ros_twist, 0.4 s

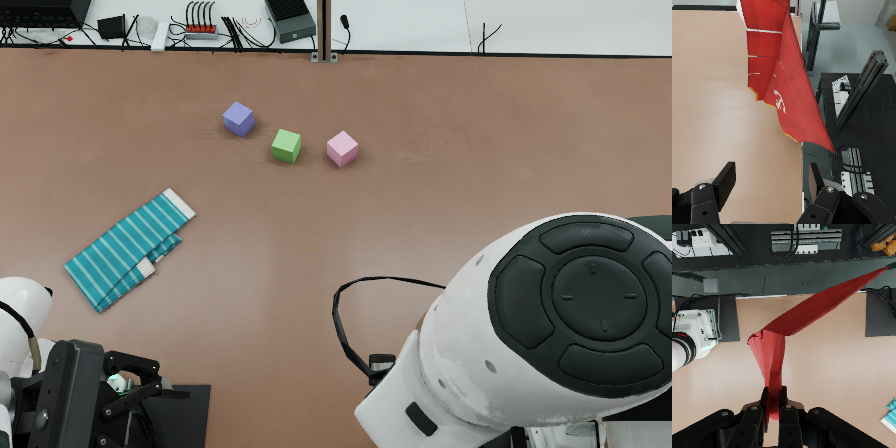R -72 -117 622, 5 -1 -100, 3 100 -1, 12. L -121 146 573, 1 -66 -75, -100 -2 0, 69. Camera -147 -15 1145, 44 -1 -90, 1 -100 2

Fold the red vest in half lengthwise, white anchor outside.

right_twist: {linear: {x: 0.001, y: 0.000, z: -0.002}, angular: {x: 0.00, y: 0.01, z: 0.00}}
right_gripper: {position: 0.000}
left_twist: {linear: {x: 0.000, y: 0.001, z: 0.000}, angular: {x: 0.00, y: 0.00, z: 0.00}}
left_gripper: {position: 0.070}
